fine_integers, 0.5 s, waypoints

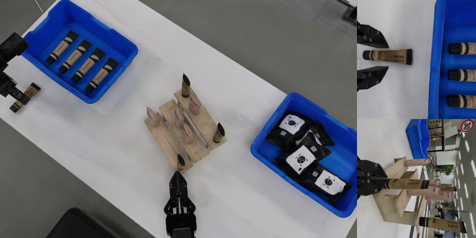R 416 -75 57, 76 63 -19, 64 -77 0, 0. L 336 464 35, 3 0 -100, 0 -100 0, 38. Camera 309 -149 1027, 24 17 -96, 58 -81 0
41592,-7516,5693,-20063,-7252,-16623,0,33594,46419,3489,-31383,11,-446,3797

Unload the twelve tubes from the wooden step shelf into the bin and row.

41306,-7621,4821,-20285,-7280,-16396,0,36331,28797,8845,-31529,956,-4414,3898
